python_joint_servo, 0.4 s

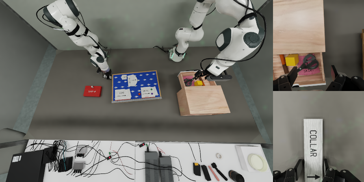R joints -9 6 35 -166 -31 166 162, 270 -356 13, -1 -7 -100, -97 26 -1, 48. L joints -12 -11 9 -115 2 104 -3, 502 506 396, 0 0 -100, 0 -100 0, 72. Camera 833 38 1054, -33 -4 -94, 0 100 -4
right.servo_j([-0.160, 0.102, 0.606, -2.894, -0.545, 2.902, 2.830])
right.gripper.move(0.048)
left.servo_j([-0.205, -0.199, 0.159, -2.009, 0.027, 1.815, -0.059])
left.gripper.move(0.072)

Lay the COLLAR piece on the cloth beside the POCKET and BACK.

right.servo_j([-0.072, 0.089, 0.543, -2.895, -0.463, 2.894, 2.774])
right.gripper.move(0.037)
